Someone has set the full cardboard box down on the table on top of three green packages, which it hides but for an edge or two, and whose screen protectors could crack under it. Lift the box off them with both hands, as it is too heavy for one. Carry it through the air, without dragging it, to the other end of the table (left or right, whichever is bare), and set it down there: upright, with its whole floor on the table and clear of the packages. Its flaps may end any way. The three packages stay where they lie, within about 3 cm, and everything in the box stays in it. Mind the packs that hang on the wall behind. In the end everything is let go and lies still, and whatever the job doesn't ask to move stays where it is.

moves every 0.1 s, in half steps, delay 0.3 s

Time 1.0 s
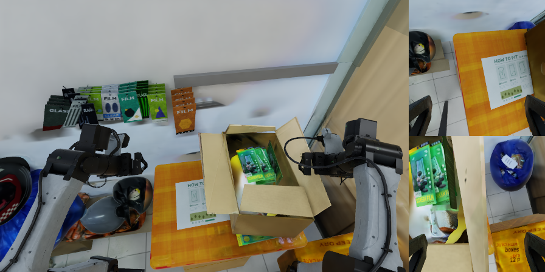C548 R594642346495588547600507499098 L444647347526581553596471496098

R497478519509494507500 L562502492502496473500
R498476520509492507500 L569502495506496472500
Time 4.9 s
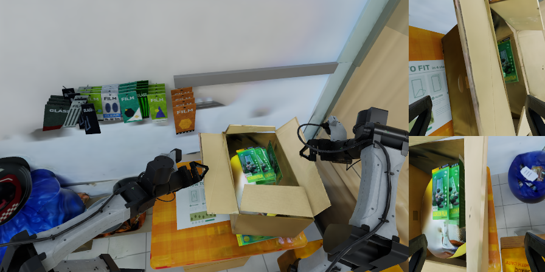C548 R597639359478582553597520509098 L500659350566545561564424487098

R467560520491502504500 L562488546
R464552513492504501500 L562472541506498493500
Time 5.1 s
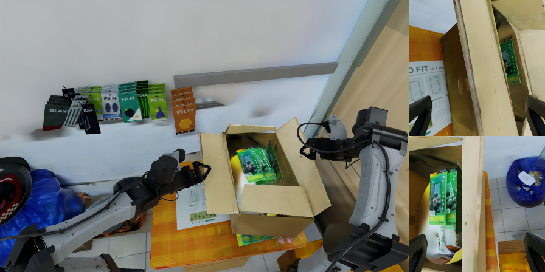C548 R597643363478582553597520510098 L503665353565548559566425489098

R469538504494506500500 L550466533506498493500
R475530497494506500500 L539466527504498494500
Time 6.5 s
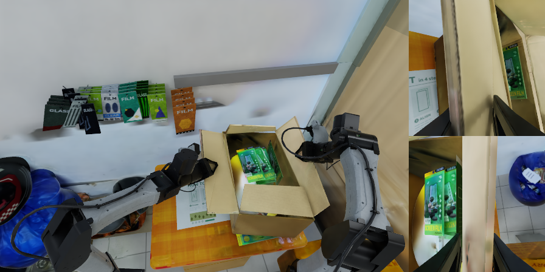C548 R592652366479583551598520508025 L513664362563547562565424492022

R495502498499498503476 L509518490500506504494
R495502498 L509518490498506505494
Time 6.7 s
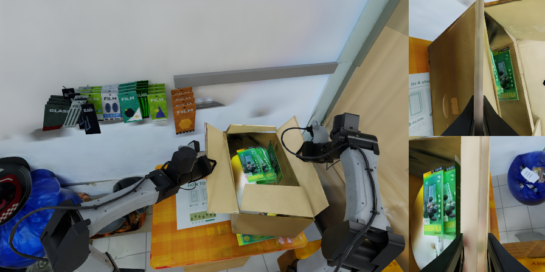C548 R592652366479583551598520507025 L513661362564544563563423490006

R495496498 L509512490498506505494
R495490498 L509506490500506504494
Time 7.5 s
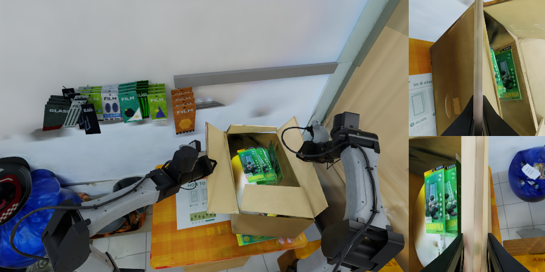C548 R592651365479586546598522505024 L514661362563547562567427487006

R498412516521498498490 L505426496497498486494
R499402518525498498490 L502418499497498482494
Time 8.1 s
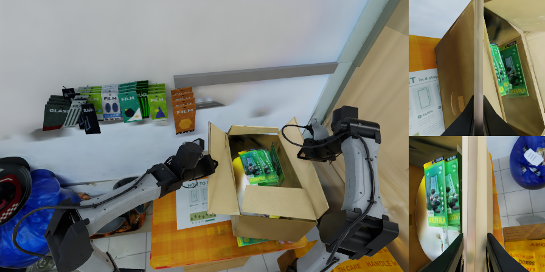C548 R592649363479591537598521504023 L515659360562553558571431487006

R495410524538498502490 L495418509506492478495
R494410522538498502490 L495418509506492478495
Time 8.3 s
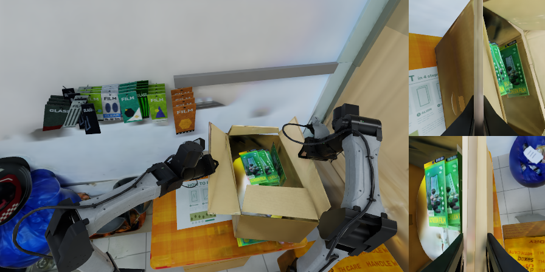C548 R592648363479591536598521504023 L515659360562553557571431487006

R494410522538498502490 L494418507506492478495
R494410522538498502490 L494418507506492478495
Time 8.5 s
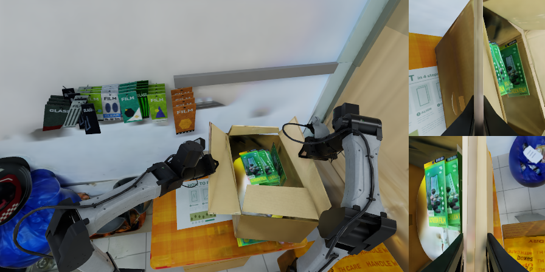C548 R592648363479591536598521504023 L515659360562554557571431487006

R495416519536498503490 L494424507504492479495
R493430514529498503490 L492432506505494481495
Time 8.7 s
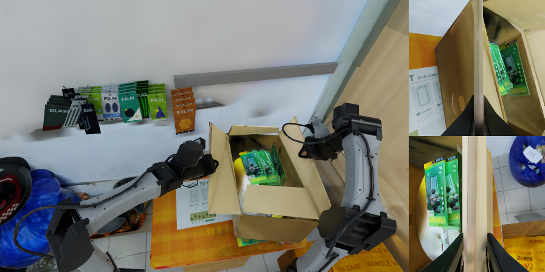C548 R592648364479591537598521504023 L515658360562553557571430488006

R492448508521498504490 L494442500505496485495
R491462499514500503490 L495452498506498489495
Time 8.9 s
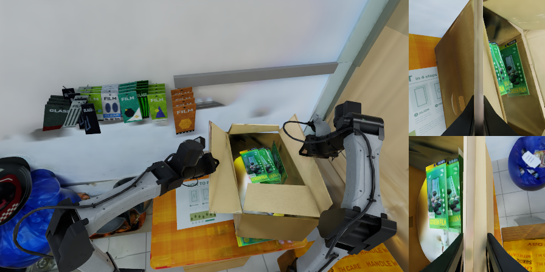C548 R592644365479588542598520506023 L516656360563552558569429489006

R492472497510500503490 L495460498505500491495
R494480496507500501490 L495470498506500493495
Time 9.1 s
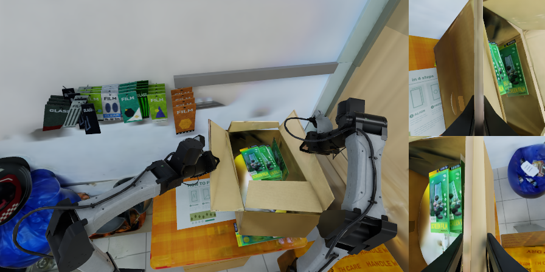C548 R592641366479586546598520507023 L516654361563551559568427490006

R498484494 L497478499505502496495
R498490494 L502488499
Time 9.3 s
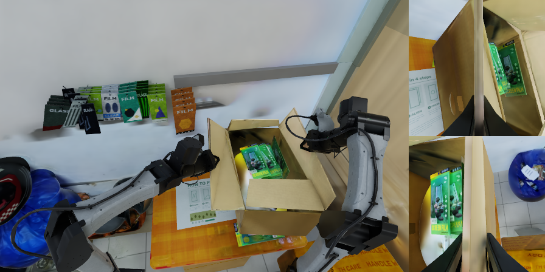C548 R591639367478585548597521508023 L515651360564549560566426490006

R500494496 L504496500
L504502500
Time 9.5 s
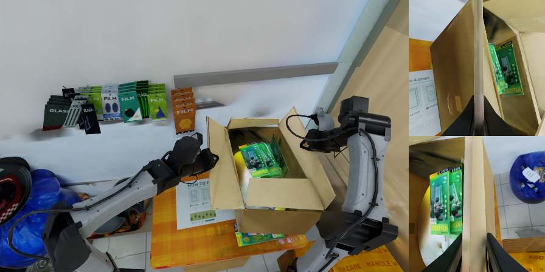C548 R591638367477584549597521509023 L515650360564548560565425490006

L503504501
L503504501
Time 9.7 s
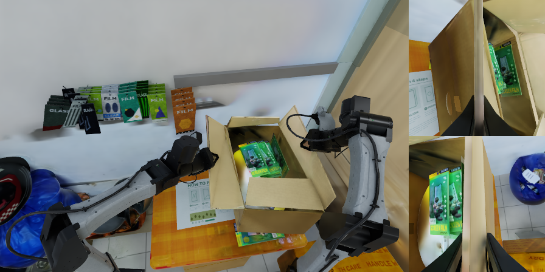C548 R591637366478584550597521509023 L515649360565547560565425489006

L503504501
L503504501
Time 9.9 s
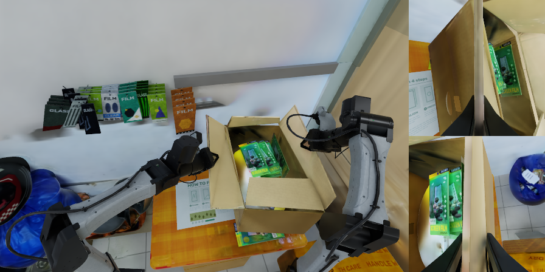C548 R591637366478584550597521508023 L515649360565546560565424488006

L503504501
L502504499
L502504499
L502504499
L502504499
R491504499 L493506499
R480504498 L481506497
R461506494 L460506493
R439512493 L438512486
R418522490493498503490 L417518476497496503495
R410530487491496504490 L407524473494496502495
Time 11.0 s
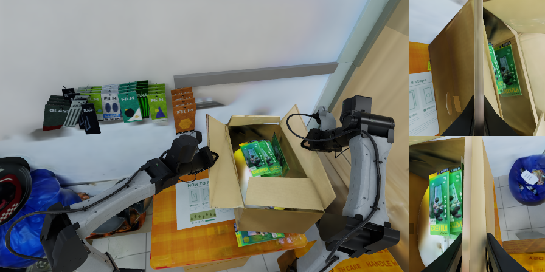C548 R590635366480583552598519508023 L514648361566545560564424487006

R426536489488498503490 L424528477493498503495
R426538489487500501490 L426532478493498503495
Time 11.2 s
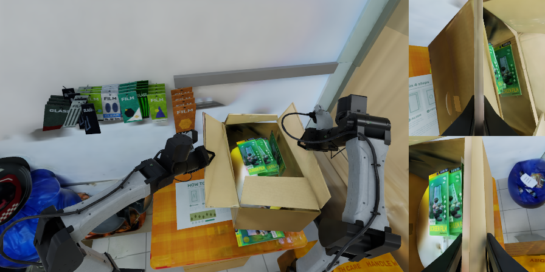C548 R584634365479582554598519509023 L508646360566544561564424486006

R424538488488500498490 L423536480493498505495
R421538487488500498490 L420538479493500505495
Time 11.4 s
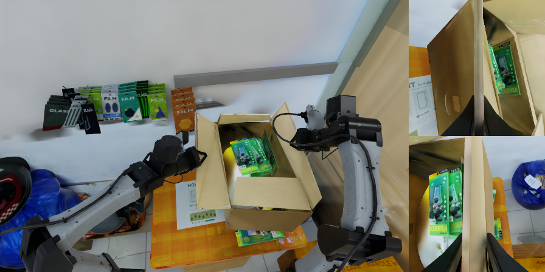C548 R577634365478581554597520510023 L501645359565543562563424487006

R417538487489500500490 L415536479493500505495
R414536486490500497490 L414536479493500505495
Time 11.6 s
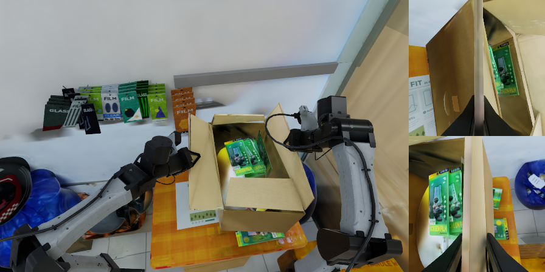C548 R569635364477582553597520511023 L493646357565543562563423487006

R419538486490500496490 L418536480493500505495
R419538486490500496490 L419538477493500505495
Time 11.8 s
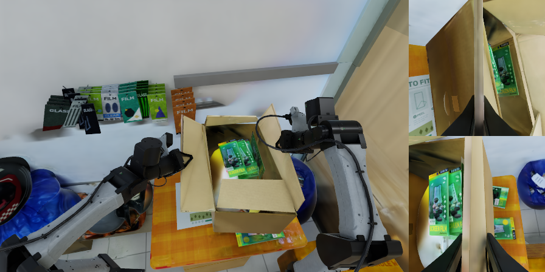C548 R564635363477581553597521511023 L488646357565543562563423488006

R419540488490500496490 L418540480493500505495
R422540489491500493490 L423540482493500505495
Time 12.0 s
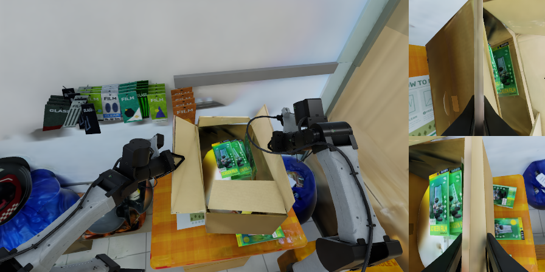C548 R555635362476581553597522512023 L479646355565543563563423488006

R420542490491500493490 L421540483493500505495
R416544491490500491490 L418544484491500504495
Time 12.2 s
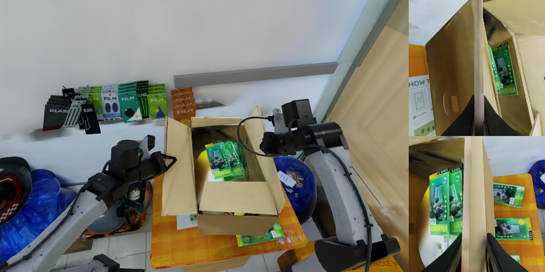C548 R550635361475581553597522512023 L474646354565543563563423488006

R418548495489500489490 L420546485491500504495
R416550500490500487490 L419550486489498505495
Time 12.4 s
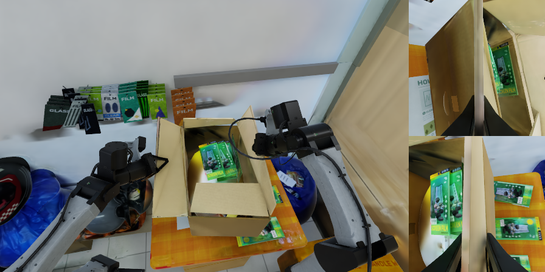C548 R544635360474581553596523512023 L467646352564542564563423487006

R412552508492500486490 L416552489488496503495
R427546513494500485490 L430550492488498503495
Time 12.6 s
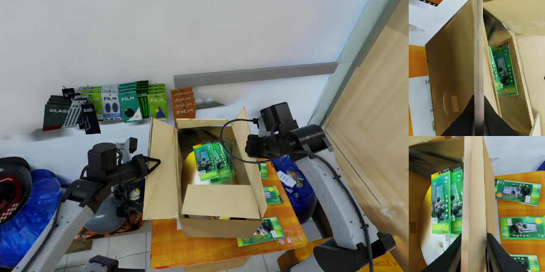C548 R536635357472581552596525513023 L459645350565542564563423486006

R432548513497500486490 L436554492490498502495
R438546512500502485490 L442560491489500500495
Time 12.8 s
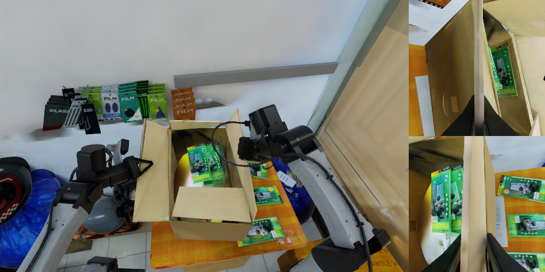C548 R530637356472582551596525513023 L454646349564543564563424487005

R453544513500502485490 L456558492488502498495
R461554512499502483490 L465566493487502499495
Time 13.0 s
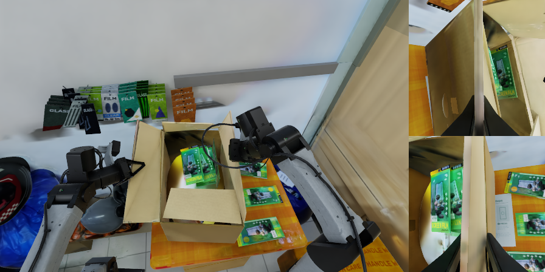C548 R525638356471582549596526513023 L449647349563543565564424488006

R469560513499502483490 L471574492484502498495
R476562514499504483490 L475576493483502496495
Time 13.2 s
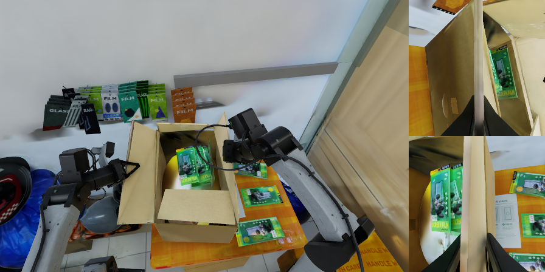C548 R520639355471582550596526514023 L444648348562542566565425486006

R484572513496504480490 L486582493480502493495
R494576511496504480490 L497582493477502492495
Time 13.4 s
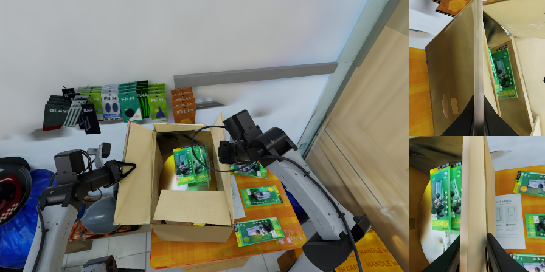C548 R518639355470581550595527514023 L442648348562541567566426485006

R498574512498504479490 L501580493477502490495
R500564511499504481490 L501566493479502491495
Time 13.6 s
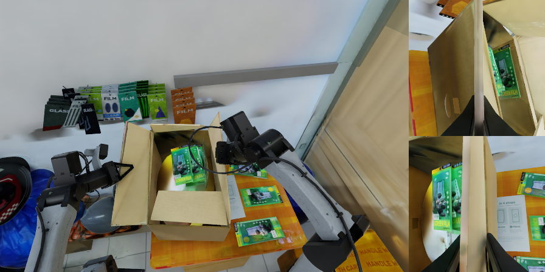C548 R516641355469581550595527514023 L440650348561542568567427485006

R504552509501504482490 L503560492480502489495
R506548508501504482490 L504558494482504488495
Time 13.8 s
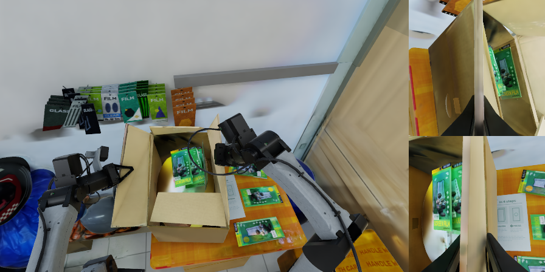C548 R516645356470582549595526514023 L439654348560543567568428486006

R507548506501504482490 L505558491482504488495
R508546503501506482490 L507558491481504486495
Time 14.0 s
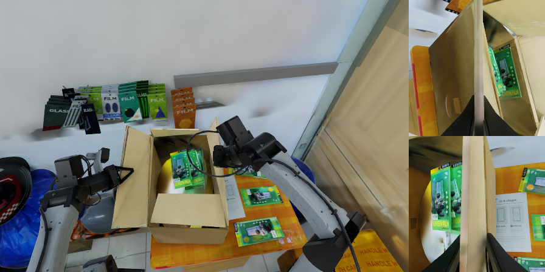C548 R515646356470582549596526515023 L439655348560544567568428487006

R508546503502506484490 L507558491481504486495
R510538503502506484490 L507552491482504488495
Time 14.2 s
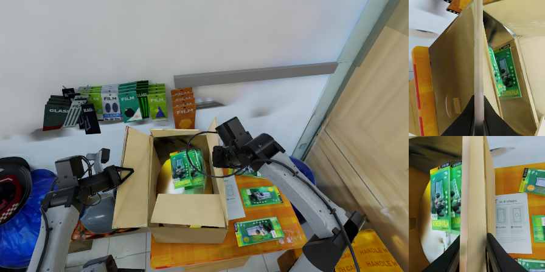C548 R515647356471582549596526515023 L439656349559544567568428487006

R511532500502506484490 L509544490481504486495
R511532500502506484490 L509544490482504488495
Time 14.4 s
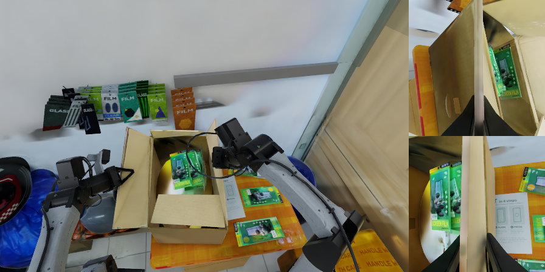C548 R515649357471583548596525515023 L439658349559544567568428487006

R511532500502506484490 L509544490482504488495
R511532500502506484490 L509544490482504488495
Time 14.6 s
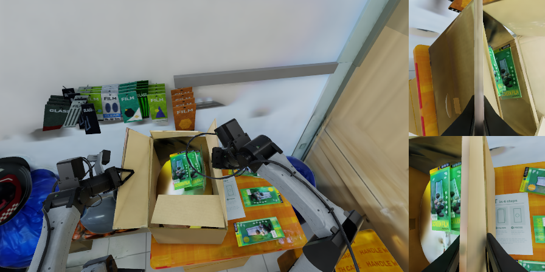C548 R514649357471582548596525515023 L439658349559544567568428487006

R512532502500504485490 L509542490482504488495
R512530504500504485490 L509536490484504487495
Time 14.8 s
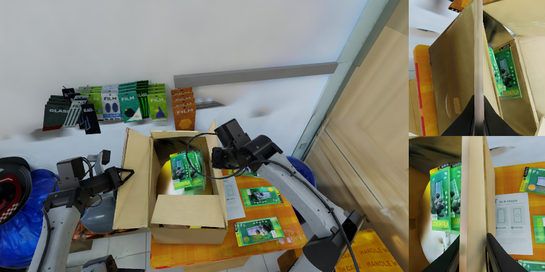C548 R514649357471582549596526514023 L439658349559544567568428487006

R512526504498502486490 L510526492487504490495
R512516504501500487490 L508514492491504493495
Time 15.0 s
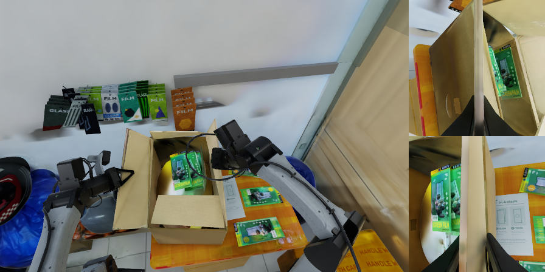C548 R514650356472582550596525514023 L439660349560544567567427488006

R510514504500500489490 L506510493493502494495
R510514504499500492490 L506508493494502496495
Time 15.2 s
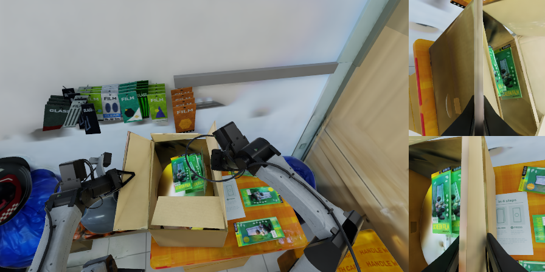C548 R514651356473583550596524513023 L439662348561545565566425490006

R510512504499500492490 L506508493494502496495
R510512504499500492490 L506508493494502496495
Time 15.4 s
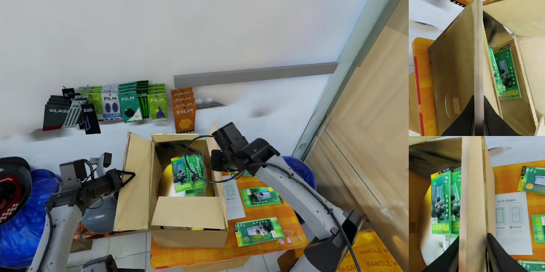C548 R514651356474582550596523513023 L439662348561545565565425490006

R509512505499500492490 L504508494494502496495
R509512505499500492490 L504508494
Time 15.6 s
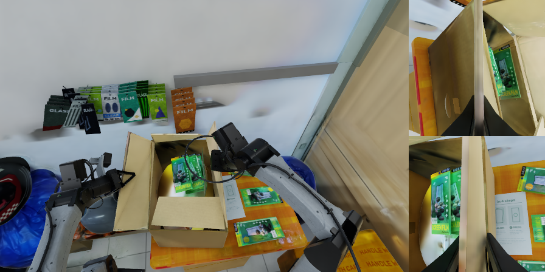C548 R514651356474582550596523513023 L439662348562545565565425490006

R509512505499500492490 L502508495
R509512505499500492490 L503506497
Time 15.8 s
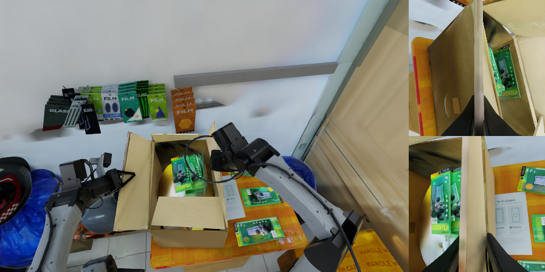C548 R514651356474582550596523513023 L439662348562544565565424490006

R509512505499500492490 L503506497
R509510505500500494490 L503506497
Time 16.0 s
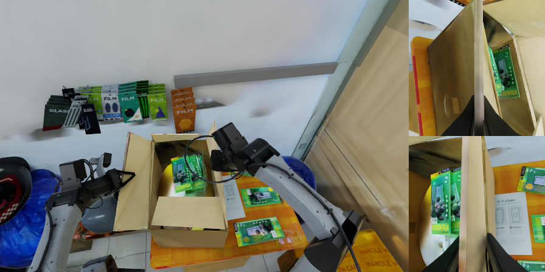C548 R514651356474582550596523513023 L439662348562544565564424490006

R507510506500500494490 L501506497
R507510506500500494490 L501506497
